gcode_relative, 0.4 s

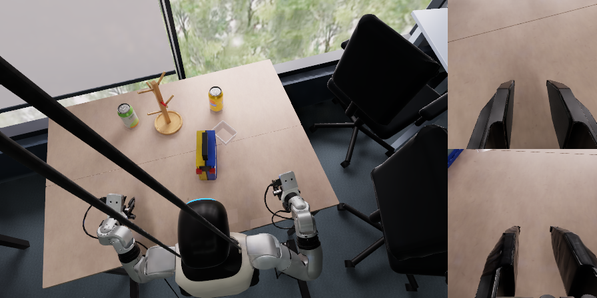R 244 -253 101, 82 19 -54, 22 -98 0, 27. L 239 289 100, 82 -16 -54, -19 -98 1, 27. Camera -87 -39 1041, 46 -3 -89, -11 -99 -2

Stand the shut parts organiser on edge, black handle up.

M2
